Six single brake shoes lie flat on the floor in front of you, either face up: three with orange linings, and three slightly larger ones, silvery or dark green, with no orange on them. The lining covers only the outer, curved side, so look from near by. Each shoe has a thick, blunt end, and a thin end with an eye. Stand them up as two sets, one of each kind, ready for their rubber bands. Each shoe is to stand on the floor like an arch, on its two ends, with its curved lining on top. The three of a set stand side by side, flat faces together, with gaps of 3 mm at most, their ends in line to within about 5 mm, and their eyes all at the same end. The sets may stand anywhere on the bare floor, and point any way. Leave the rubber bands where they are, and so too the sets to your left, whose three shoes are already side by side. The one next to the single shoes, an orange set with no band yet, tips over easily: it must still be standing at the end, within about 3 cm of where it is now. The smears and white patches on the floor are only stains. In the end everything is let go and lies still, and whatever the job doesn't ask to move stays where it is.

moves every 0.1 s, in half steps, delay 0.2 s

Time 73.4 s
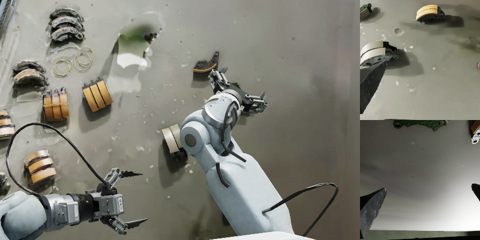C580 R543800326537575555417500555101e563738209 L485802256580558516513508401101e383693200

hold
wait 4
R500530500
R500560500
R504552498e537504529
R506548499e546504538
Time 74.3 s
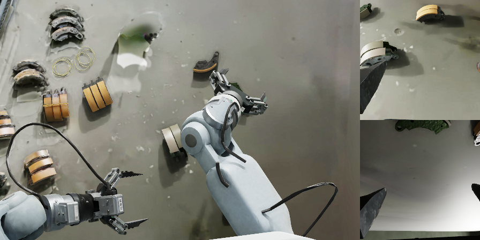C580 R543805326536575555417499556101e564738210 L485802256580558516513508401101e383693200

R503546508
R498550502
R502530498e529500528
R500524500e536500535
R501522506
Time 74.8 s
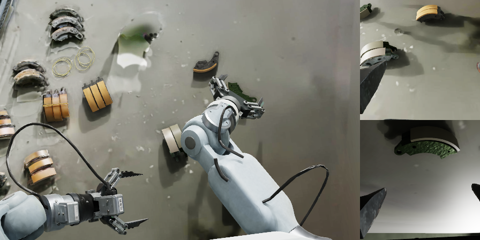C580 R543816325537576554418500557101e569738216 L485802256580558516513508401101e383693200

R502526502
R502522500e519498522
R502518502e525498529
R503514506
R502516502
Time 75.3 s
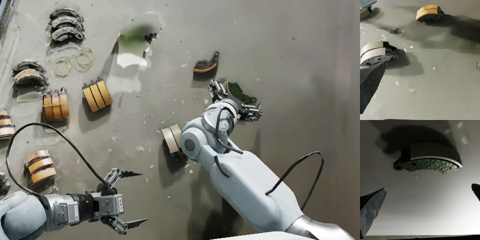C580 R543821326537575555417500556101e574738222 L485802256580558516513508401101e383693200

R502516500
R500512500e517498522
R500506502e520498521
R505500507
hold
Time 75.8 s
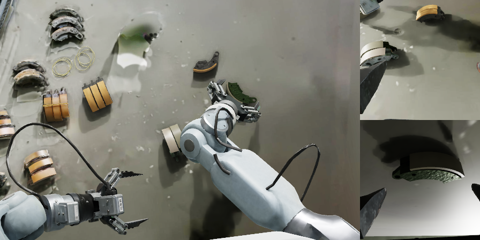C580 R543824326537575555417500556101e576738225 L485802256580558516513508401101e383693200

hold
hold
hold
hold
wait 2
R500510500
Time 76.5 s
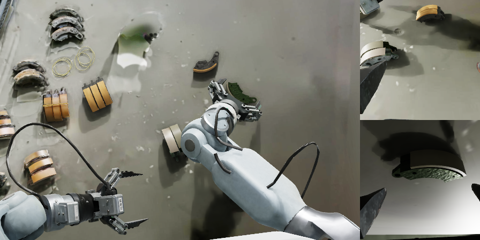C580 R544824326537575555417500556101e577738226 L485802256580558516513508401101e383693200

R500516500
R500516498
R498514500e508498519
R498514500e511498524
R502514502
R500516500
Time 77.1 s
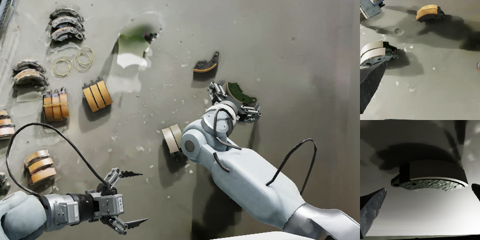C580 R544828326537575555417500556101e577738228 L485802256580558516513508401101e383693200

R498512498
R496504498e505498513
R496502500e507498513
hold
hold
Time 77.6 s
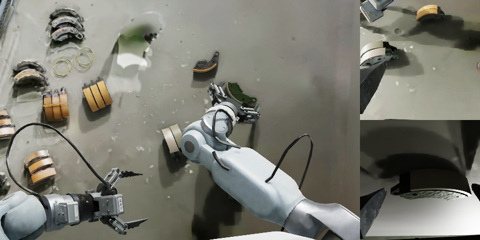C580 R544830326537575555417500556101e577737231 L485802256580558516513508401101e383693200

hold
hold
R500500498502500500471
R500500498502500500471
R500500498500500500480
R500500498498500500485
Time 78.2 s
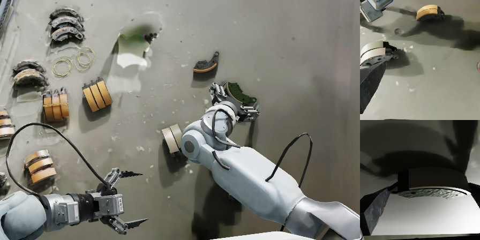C580 R544830326537574556417500556089e578737231 L485802256580558516513508401101e383693200

R500500498500500500485
R500500498500500500485
R498482496
R497464496
R479460489499500512490
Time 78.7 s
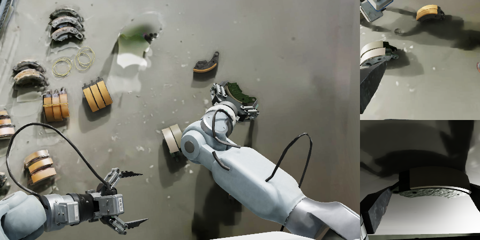C580 R544828325538575555417501556089e580737230 L485802256580558516513508401101e383693200

R468462482495502522490
R465470476491502527490e534494482
R463474475490504533490e536492484
R462476477490504533490
R461480473490504533490
